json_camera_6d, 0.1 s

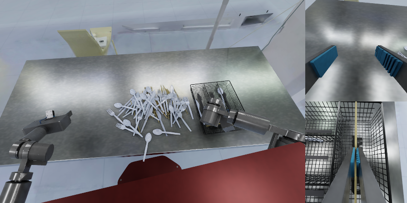R 405 109 791, 55 36 75, 14 85 -51, 3. L -459 70 732, -15 -27 95, 97 -20 10, 74. Base. Head -11 60. Camera 787, -1 -51 -86
{"right": {"position": [0.405, 0.109, 0.791], "rotation": [0.820, -0.385, -0.422, 0.140, 0.852, -0.505], "gripper": 0.003}, "left": {"position": [-0.459, 0.070, 0.732], "rotation": [-0.167, -0.942, -0.292, 0.974, -0.203, 0.099], "gripper": 0.074}, "base": [0.000, 0.000, 0.000], "head": [-0.199, 1.048]}

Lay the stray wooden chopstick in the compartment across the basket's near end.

{"right": {"position": [0.401, 0.112, 0.791], "rotation": [0.854, -0.354, -0.382, 0.128, 0.854, -0.505], "gripper": 0.000}, "left": {"position": [-0.459, 0.070, 0.732], "rotation": [-0.168, -0.942, -0.291, 0.974, -0.204, 0.098], "gripper": 0.074}, "base": [0.000, 0.000, 0.000], "head": [-0.198, 1.047]}
